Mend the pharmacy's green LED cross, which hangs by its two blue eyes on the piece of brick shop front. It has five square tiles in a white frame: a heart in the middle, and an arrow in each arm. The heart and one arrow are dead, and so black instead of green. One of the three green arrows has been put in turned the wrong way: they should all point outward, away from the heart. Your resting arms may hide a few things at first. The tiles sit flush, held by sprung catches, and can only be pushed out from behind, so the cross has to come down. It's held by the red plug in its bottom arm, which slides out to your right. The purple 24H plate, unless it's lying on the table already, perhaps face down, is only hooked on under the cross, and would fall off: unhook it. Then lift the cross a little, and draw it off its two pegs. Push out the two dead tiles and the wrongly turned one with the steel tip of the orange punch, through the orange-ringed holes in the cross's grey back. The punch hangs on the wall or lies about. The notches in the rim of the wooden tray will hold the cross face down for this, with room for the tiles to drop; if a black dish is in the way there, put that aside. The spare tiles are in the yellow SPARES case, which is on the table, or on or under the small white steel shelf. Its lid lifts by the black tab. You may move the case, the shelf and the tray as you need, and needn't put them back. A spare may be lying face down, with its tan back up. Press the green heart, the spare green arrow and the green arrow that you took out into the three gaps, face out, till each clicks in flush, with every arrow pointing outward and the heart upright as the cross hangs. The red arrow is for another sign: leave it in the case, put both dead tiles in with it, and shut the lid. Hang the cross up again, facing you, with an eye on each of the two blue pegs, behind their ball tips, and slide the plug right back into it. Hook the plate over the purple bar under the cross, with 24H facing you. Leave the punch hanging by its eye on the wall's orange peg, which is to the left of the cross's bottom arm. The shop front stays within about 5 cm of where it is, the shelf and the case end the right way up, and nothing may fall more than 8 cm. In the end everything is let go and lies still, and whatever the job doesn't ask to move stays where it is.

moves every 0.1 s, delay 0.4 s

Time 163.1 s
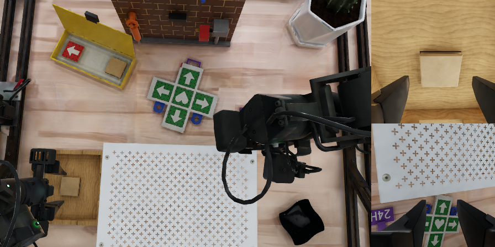C582 R522635258456588481410456503028 L426680234521598501503499600058

L500502500500501500494
L500500501500501500488
L500500500500500500488
L500500500500500500488
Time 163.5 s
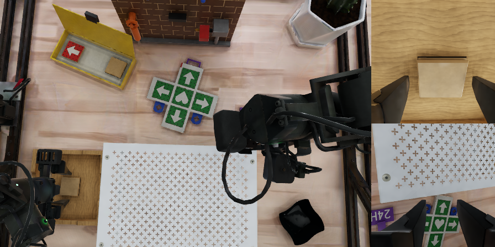C582 R522635258456588481410456503028 L427684234521598501503499600057

L500500500500500500488
L500500500500500500494
L500500500500500500494
L500500500500500500494
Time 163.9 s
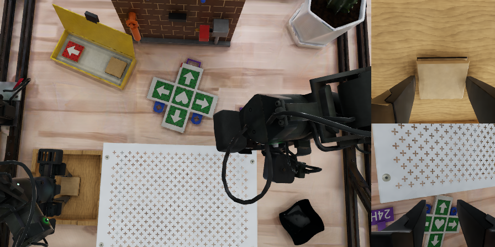C582 R522635258456588481410456503028 L427684234521598501504499600045

L500500499500500500504
hold
hold
L500494501
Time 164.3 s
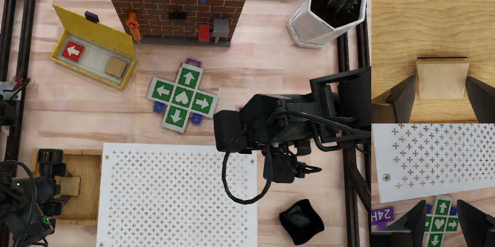C582 R522635258456588481410456503028 L427684234521598501504499600045

L500487500
L501476502499499500500
L501469505500498500500
L505470517500492500500
L508476529500487500500
L511481546500479500500
L514482556500475500500
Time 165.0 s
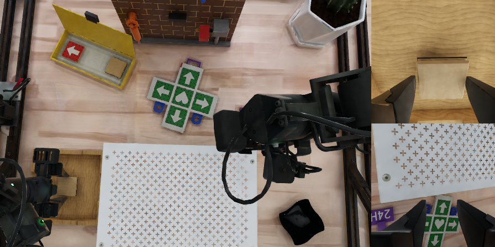C582 R522635258456588481410456503028 L427676235520598501502499600045

L514487564500472500500
L513491565500472499500
L511497565500473499500
L509501566500473500500
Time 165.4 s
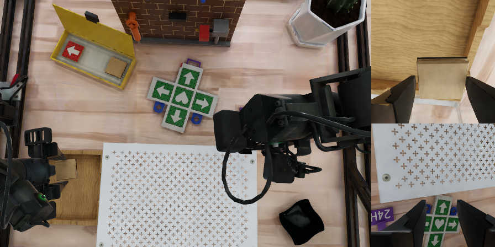C582 R522635258456588481410456503028 L431667251519598506476499597045

L507506566501473500500
L505509566501473500500
L502513566500475500500
L500515566500475499500
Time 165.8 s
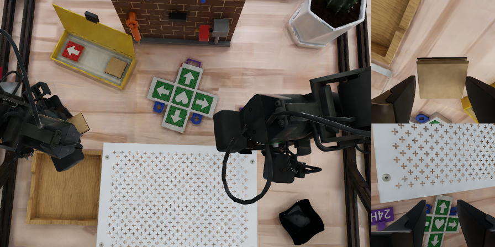C582 R522635258456588481410456503028 L436665277516598513441499581045

L499515557501479499500
L497514549500482500500
L498509534500488500500
L498506521500492500500
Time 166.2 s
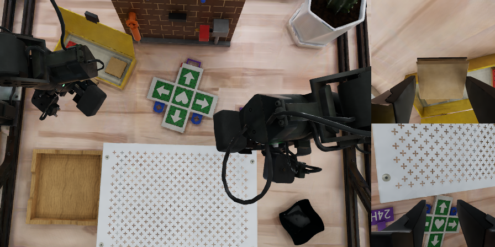C582 R522635258456588481410456503028 L438670304511598518417499555045

L500503508
L501501503
hold
hold
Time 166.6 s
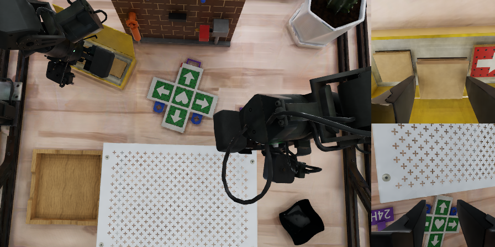C582 R522635258456588481410456503028 L437675318507598520408499539045

L500505500
L501511500
L500516500499501501500
L500518500
L500516499
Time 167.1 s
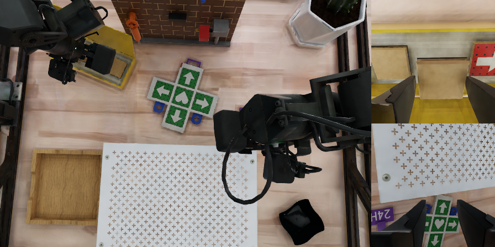C582 R522635258456588481410456503028 L437675318507598520407499538045

L500513500
L500507500500500500514
L500502500500500500508
hold
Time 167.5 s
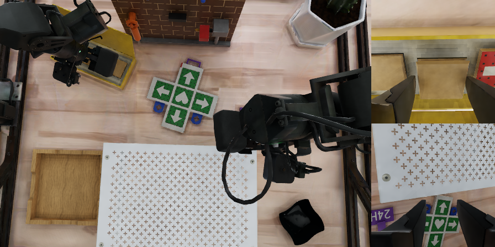C582 R522635258456588481410456503028 L437682318507598519408499538045

hold
hold
hold
hold
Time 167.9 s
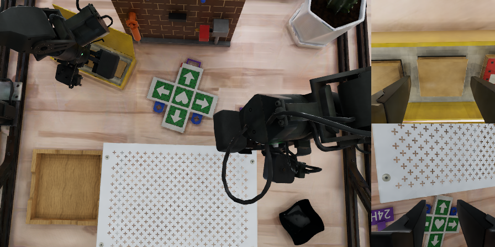C582 R522635258456588481410456503028 L437683318507598519408499538054

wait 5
L499494498
L499488497
L499475495500498499500
L498466494500495499500
L499469496500482495494
L500476499500471492494
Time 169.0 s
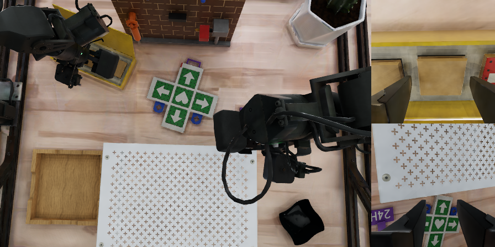C582 R522635258456588481410456503028 L437681318507598519408499538053

L501481501500463489490
L501483502500462489493
L502484502500462488500
L502484503500461487500
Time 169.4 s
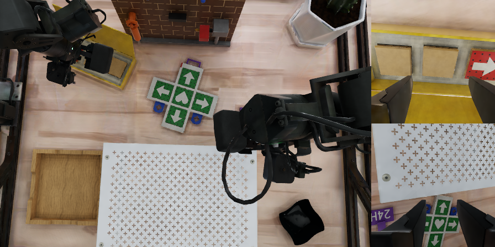C582 R522635258456588481410456503028 L437670316508597521402504517048

L502486504499461487500
L503486505498462486500
L503486506498462485500
L503487506499462485500
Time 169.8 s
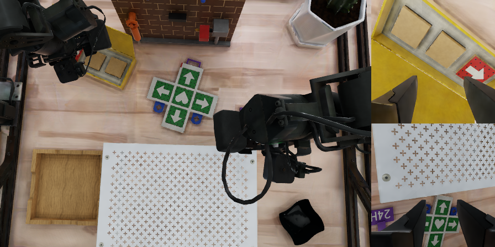C582 R522635258456588481410456503028 L437664317510596527408520465042

L503488507498462485500
L503488507498463484500
L503488507498463483500
L503488508498463483500
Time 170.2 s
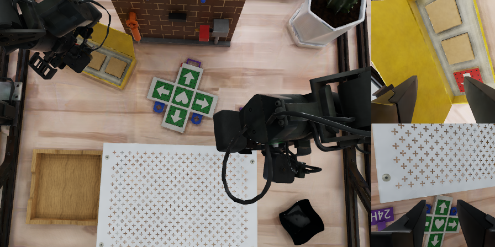C582 R522635258456588481410456503028 L438659319513594532444533424042

L503489508497463483500
L503489508497464482500
L503490508497464481500
L503491508497465481500
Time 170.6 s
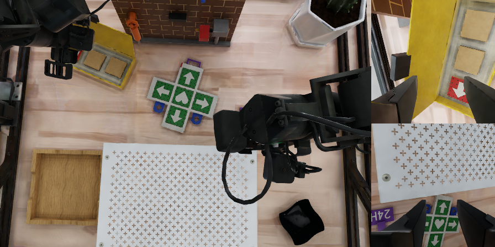C582 R522635258456588481410456503028 L439655322515592537497537407042

L503490508497465481500
L502490508496465480500
L502492508496467480500
L502493508497469481500
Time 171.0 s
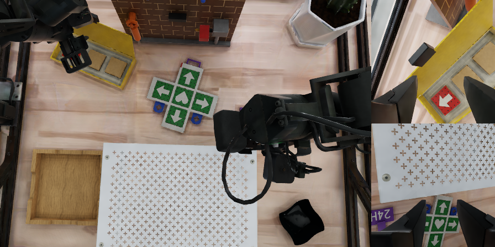C582 R522635258456588481410456503028 L440651325518589542551528419042

L501494506498478487500
L501496503498487492500
L501498501499495496500
hold
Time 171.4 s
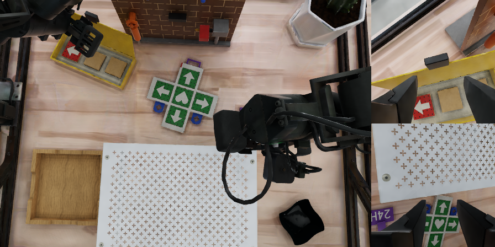C582 R522635258456588481410456503028 L441648328520586547587507451042

hold
hold
L501504502500500500495
L502509504500500500495
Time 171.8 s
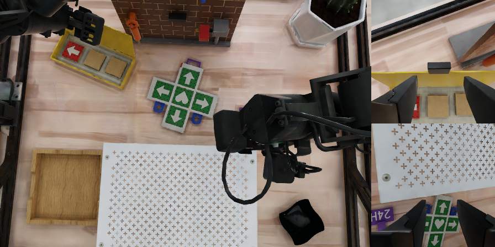C582 R522635258456588481410456503028 L441647329520585548592499462042

L503514507
L503517509499500501500
L504517509
L504516507
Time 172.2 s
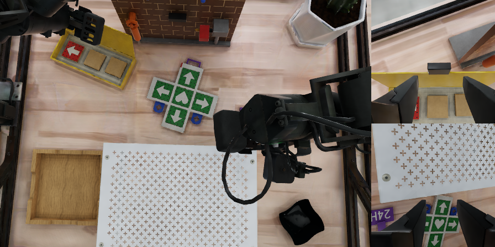C582 R522635258456588481410456503028 L441649329521585548592499462038

L503512506
L502510505
L501505503500500500495
L500502501500500500495
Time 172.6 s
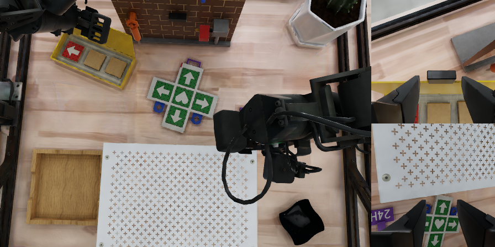C582 R522635258456588481410456503028 L443655332520586547592500462037

L501500500500500500495
L501501500500500500495
L500500500500501500495
L500499500500500499495
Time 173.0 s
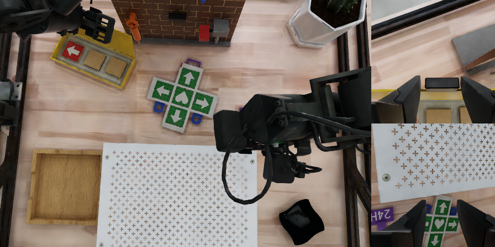C582 R522635258456588481410456503028 L443658334520586547592500462033

L500501500500500500495
L500500500500500500495
L500501499500500500508
hold
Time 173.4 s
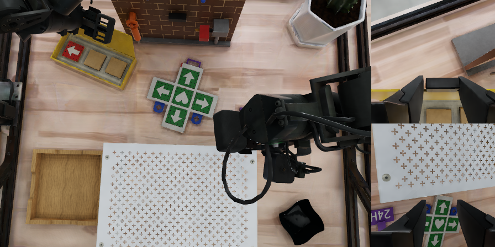C582 R522635258456588481410456503028 L443658334520586547592500461030

hold
hold
hold
hold
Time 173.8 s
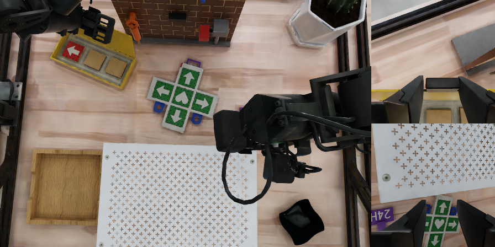C582 R522635258456588481410456503028 L443658334520586547592500461030

hold
L498499496504500498500
L497499492509500497500
L494499485517500494500
L492499479522499491500
L490502477524499490500
L490503477524499490500
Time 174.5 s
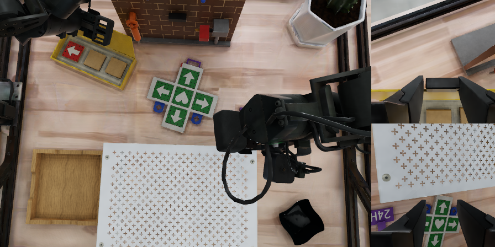C582 R522635258456588481410456503028 L443657332522582552592500461030

L490507477519499493500
L490510476514500495500
L491513477505500498500
L490516478498500501500
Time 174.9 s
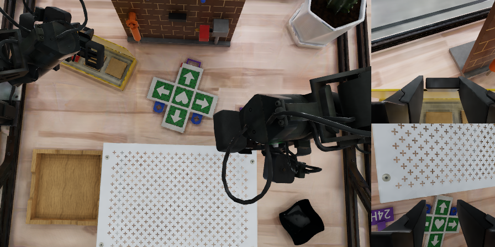C582 R522635258456588481410456503028 L439657324532558575592500461030

L492518480495499502500
L492521481495500502500
L495522484495500501500
L495525486495500502500
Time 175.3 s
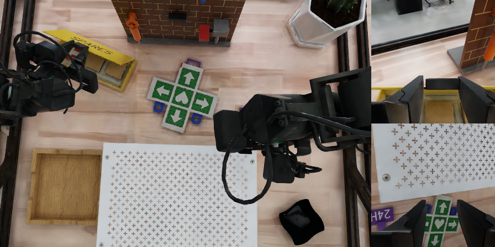C582 R522635258456588481410456503028 L436662315534548581592500461030

L496523490495500502500
L497521493496500502500
L498518495497500501500
L499516496498500501500
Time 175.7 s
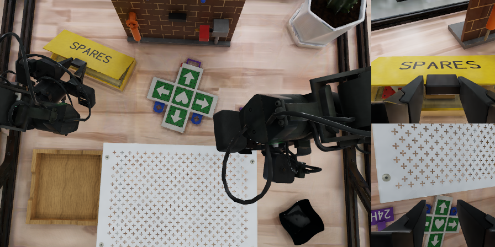C582 R522635258456588481410456503028 L433671308532555577592500461030

L500513498498500501500
L500511499
L499507500
L500502500
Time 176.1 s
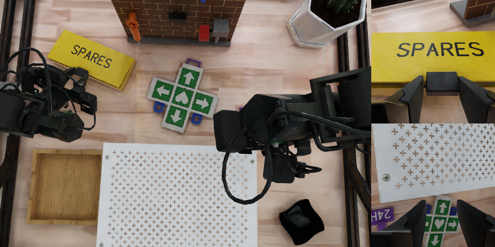C582 R522635258456588481410456503028 L431678306531558575592500461030

L500501500499500501514
L500501499499500501512
L500500500500500500508
hold
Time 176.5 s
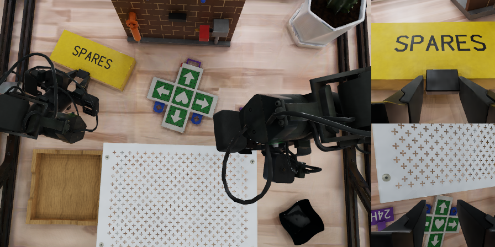C582 R522635258456588481410456503028 L432680306531559575592500461030

hold
hold
hold
hold
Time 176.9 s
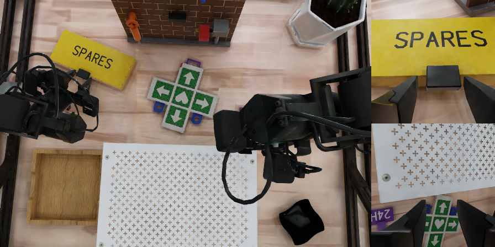C582 R522635258456588481410456503028 L431681306531560574592500461041

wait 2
L499494498
L498488497
L498476494500501502500
L498467492500502504500
L504469491502510513534
L509475493504516523534
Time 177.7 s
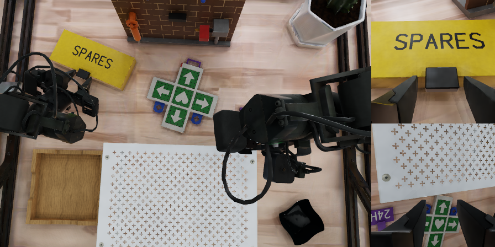C582 R522635258456588481410456503028 L431679305531560574592501461041

L517481495505522529523
L519485496505523531505
L522491497504525531500
L526493497503526530500
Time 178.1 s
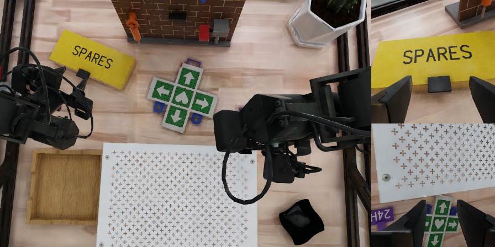C582 R522635258456588481410456503028 L433667302529563572585517450070

L527497499503527529500
L529499499503527529500
L531503500503528528500
L532504500502529527500
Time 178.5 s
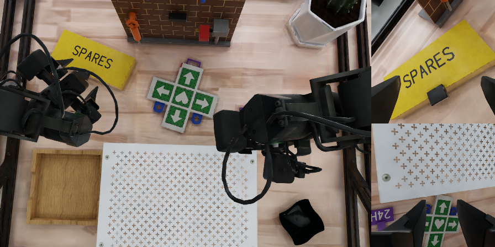C582 R522635258456588481410456503028 L441663301524571567550550429075

L534506500502530526500
L535507501501531526500
L536509502501531525500
L537510501501532524500
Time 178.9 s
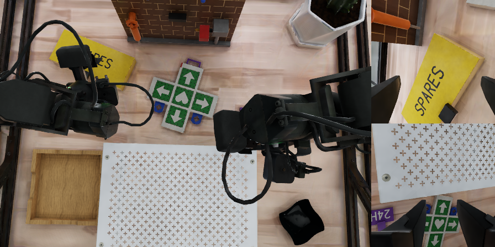C582 R522635258456588481410456503028 L453664301520577561496563422075

L536510501501532523500
L537510502500533523500
L537510502500534522500
L538510501500534521500
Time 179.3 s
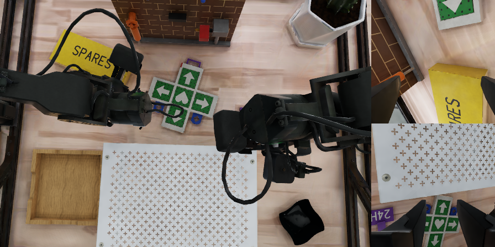C582 R522635258456588481410456503028 L468667301516583554445553436075

L536509501500535520500
L536508501499535519500
L532506501499533516500
L529504501499532514500
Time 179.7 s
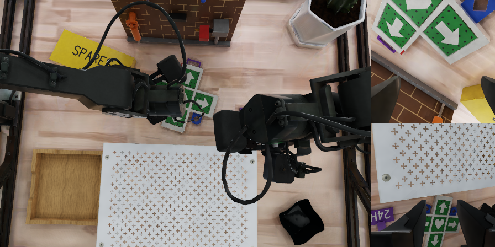C582 R522635258456588481410456503028 L482672301513588546409529471075

L521502500499523510500
L514501499499515507500
L505501500500506503500
L502501500
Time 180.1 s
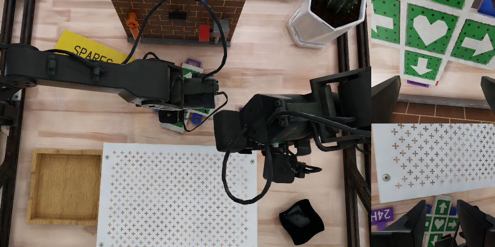C582 R522635258456588481410456503028 L496675301511591539401506516075

hold
hold
hold
L500505502
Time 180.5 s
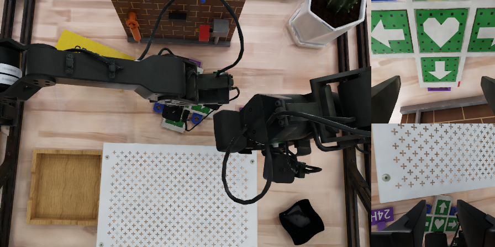C582 R522635258456588481410456503028 L499675301511593536404500529075

L501508503
L502515506
L502518507499500500500
L502518506
L502515506
